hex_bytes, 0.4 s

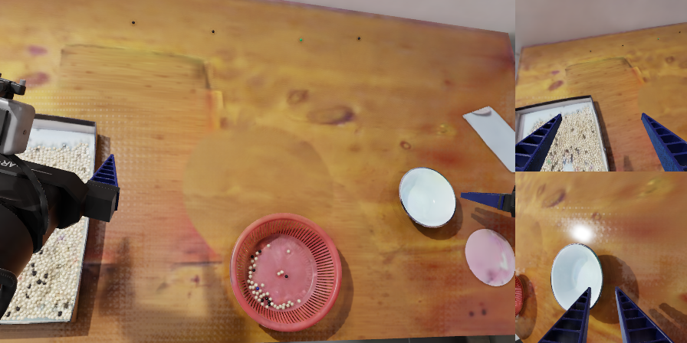R 529 635 205, -53 76 38, 85 49 21, 32. L -131 473 179, 17 59 79, 98 0 -21, 103. Camera 699, 19 93 33, 98 -20 0

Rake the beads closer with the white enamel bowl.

8087F5976800800800B1D800800800800800800000
